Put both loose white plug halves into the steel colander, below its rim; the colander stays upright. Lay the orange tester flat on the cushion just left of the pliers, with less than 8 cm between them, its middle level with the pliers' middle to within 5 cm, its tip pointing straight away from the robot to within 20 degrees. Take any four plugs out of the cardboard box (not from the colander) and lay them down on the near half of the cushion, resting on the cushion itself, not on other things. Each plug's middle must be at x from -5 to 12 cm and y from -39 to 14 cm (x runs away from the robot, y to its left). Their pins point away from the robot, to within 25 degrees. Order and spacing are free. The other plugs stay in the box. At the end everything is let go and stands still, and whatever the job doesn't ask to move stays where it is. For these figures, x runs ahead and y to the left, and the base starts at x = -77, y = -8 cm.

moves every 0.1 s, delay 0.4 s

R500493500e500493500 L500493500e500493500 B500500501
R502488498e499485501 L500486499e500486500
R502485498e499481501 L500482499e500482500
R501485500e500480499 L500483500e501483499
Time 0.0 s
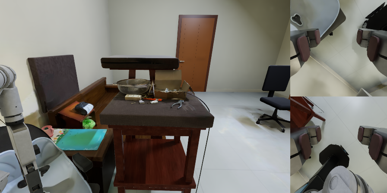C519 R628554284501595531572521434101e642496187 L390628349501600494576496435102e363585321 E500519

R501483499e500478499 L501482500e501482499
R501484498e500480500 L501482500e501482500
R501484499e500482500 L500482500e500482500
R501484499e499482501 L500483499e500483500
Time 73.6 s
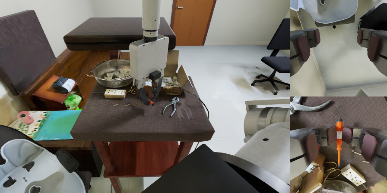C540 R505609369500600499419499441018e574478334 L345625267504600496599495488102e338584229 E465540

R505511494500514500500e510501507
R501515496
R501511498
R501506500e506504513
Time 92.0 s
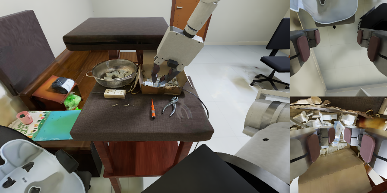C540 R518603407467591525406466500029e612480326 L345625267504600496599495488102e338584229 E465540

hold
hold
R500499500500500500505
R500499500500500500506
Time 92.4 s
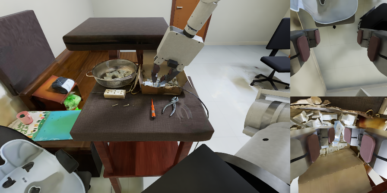C540 R518603407467591525406466500031e612480326 L345625267504600496599495488102e338584229 E465540

hold
hold
hold
R500500500500500500506
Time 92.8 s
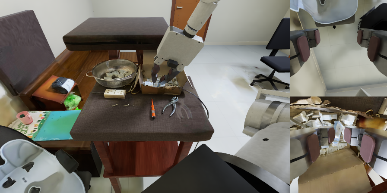C540 R518603407467591525406466500033e612480326 L345625267504600496599495488102e338584229 E465540

hold
hold
hold
R500499500500500500506
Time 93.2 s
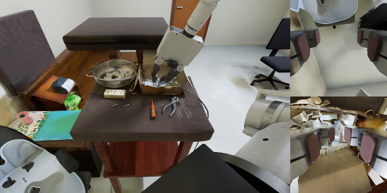C540 R518603407467591525406466500034e612480326 L345625267504600496599495488102e338584229 E465540

hold
R499501498
R499502497
R500501498
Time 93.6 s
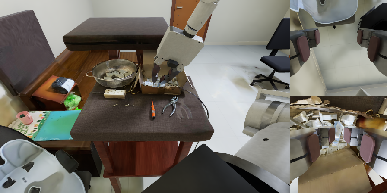C540 R518603407467591525406466500034e612480326 L345625267504600496599495488102e338584229 E465540

R500500500
R500500500500500500487
R500500500500500500487e494496497
Re493496496
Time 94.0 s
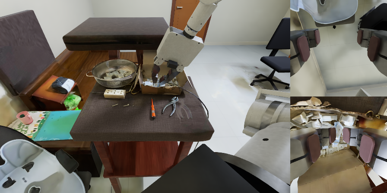C540 R518604406467591525406466499034e612480326 L345625267504600496599495488102e338584229 E465540

hold
hold
hold
R500498500
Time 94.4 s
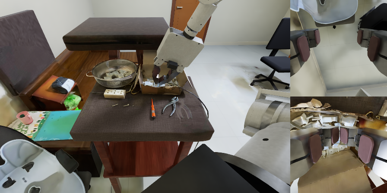C540 R518604406467591525406466500017e611479326 L345625267504600496599495488102e338584229 E465540

R501496499
R502493498
R503489497e499496491
R506480495e503496486
R510472494
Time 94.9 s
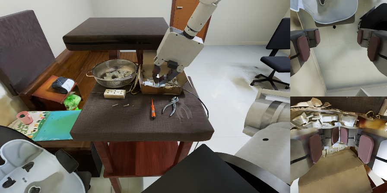C540 R518604406467591525406466500017e611479324 L345625267504600496599495488102e338584229 E465540

R509469493
R509469493
R505482497
R500495499
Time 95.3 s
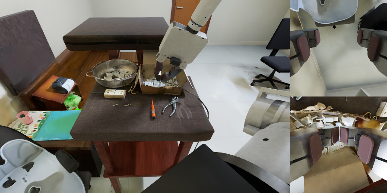C540 R522597404468592525406467500017e613478320 L345625267504600496599495488102e338584229 E465540

hold
hold
R499502500500500500540
R499504500500500500540
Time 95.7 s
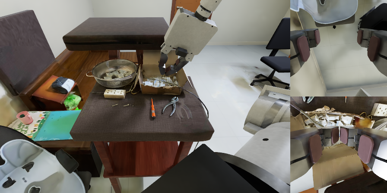C540 R524588402468591525406466500017e616478316 L345625267504600496599495488102e338584229 E465540

R500502500500500500528
R500500499500500500516
hold
hold
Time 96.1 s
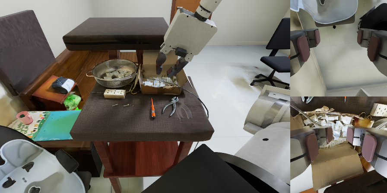C540 R523588402467591525406466500059e616478316 L345625267504600496599495488102e338584229 E465540

hold
hold
hold
hold
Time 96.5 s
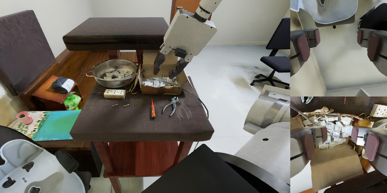C540 R523589401467591525406466499072e616478316 L345625267504600496599495488102e338584229 E465540

hold
hold
hold
hold
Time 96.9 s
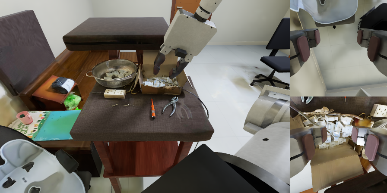C540 R524589402467591525406466500074e616478316 L345625267504600496599495488102e338584229 E465540

hold
hold
hold
hold
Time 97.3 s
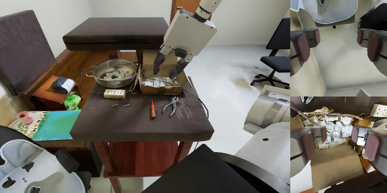C540 R524589402467591525406466500071e616478316 L345625267504600496599495488102e338584229 E465540

hold
hold
hold
hold
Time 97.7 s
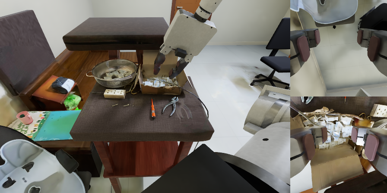C540 R524589402467591525406466500072e616478316 L345625267504600496599495488102e338584229 E465540

hold
hold
hold
hold
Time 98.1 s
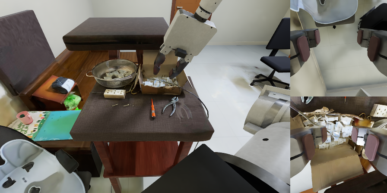C540 R524589402467591525406466500074e616478316 L345625267504600496599495488102e338584229 E465540

hold
hold
hold
hold
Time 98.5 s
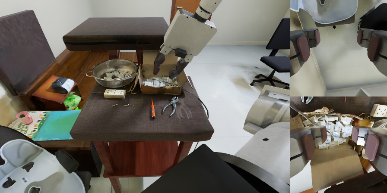C540 R524589402467591525406466500073e616478316 L345625267504600496599495488102e338584229 E465540

hold
hold
hold
hold
